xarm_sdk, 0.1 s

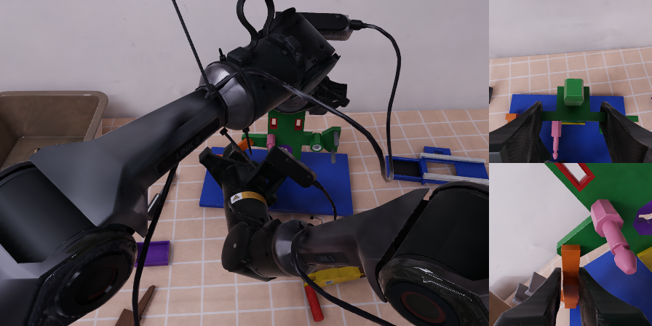R 484 43 64, 97 14 -22, -6 -71 -70, 14. L 490 -37 168, 65 -6 -76, -9 -100 0, 56. Camera 14 18 543, 68 2 -73, -1 -100 -3
right.set_servo_cartesian([483.7, 43.0, 64.3, -107.6, -42.5, -69.8])
right.set_gripper_position(116)
left.set_servo_cartesian([489.7, -37.5, 167.8, -179.8, -40.4, -5.6])
left.set_gripper_position(473)

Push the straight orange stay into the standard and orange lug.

right.set_servo_cartesian([483.9, 43.0, 64.3, -107.5, -42.5, -69.9])
right.set_gripper_position(0)
left.set_servo_cartesian([489.8, -37.5, 167.8, -179.9, -40.4, -5.4])
left.set_gripper_position(379)
